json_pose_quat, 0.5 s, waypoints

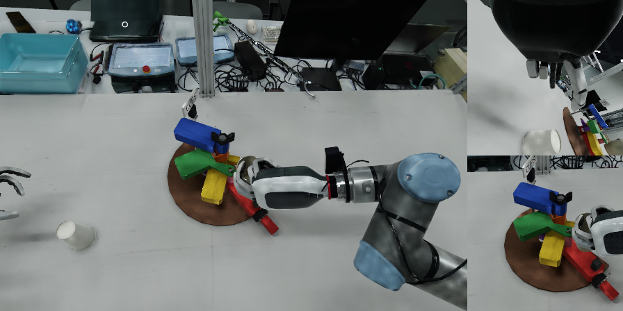R 491 -132 238, 66 23 -71, -33 94 0, 75, tips -28 93 199, -27 181 198, -52 159 185, -19 106 114, -62 116 85. L 457 478 200, 18 -98 -6, -95 -19 23, 105, tips -64 -76 186, -60 -196 189, -84 -159 173, -37 -102 119, -80 -117 77. Camera 186 -29 844, 50 -7 -86, -6 -100 5
{"right": {"position": [0.491, -0.132, 0.238], "rotation": [0.375, -0.154, 0.912, 0.063], "gripper": 0.075, "thumb": [-0.028, 0.093, 0.199], "index": [-0.027, 0.181, 0.198], "middle": [-0.052, 0.159, 0.185], "ring": [-0.019, 0.106, 0.114], "little": [-0.062, 0.116, 0.085]}, "left": {"position": [0.457, 0.478, 0.200], "rotation": [0.496, 0.610, -0.398, 0.472], "gripper": 0.105, "thumb": [-0.064, -0.076, 0.186], "index": [-0.060, -0.196, 0.189], "middle": [-0.084, -0.159, 0.173], "ring": [-0.037, -0.102, 0.119], "little": [-0.080, -0.117, 0.077]}}

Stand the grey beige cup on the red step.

{"right": {"position": [0.492, -0.133, 0.217], "rotation": [0.376, -0.155, 0.912, 0.063], "gripper": 0.067, "thumb": [-0.028, 0.092, 0.199], "ring": [-0.018, 0.106, 0.114]}, "left": {"position": [0.456, 0.477, 0.200], "thumb": [-0.065, -0.077, 0.185], "index": [-0.059, -0.197, 0.189]}}
